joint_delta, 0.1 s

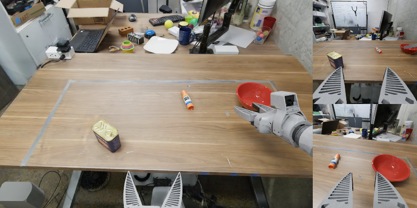R joints -48 1 -16 -129 0 -73 -5, 624 -75 102, 84 16 -52, 21 -98 3, 65. L joints 126 -14 -7 -163 2 17 -17, 340 260 143, 93 -1 -37, -1 -100 0, 119. Camera 145 244 632, 68 2 -73, 2 -100 -1

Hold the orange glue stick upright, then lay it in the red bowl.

R601535472628507496508494
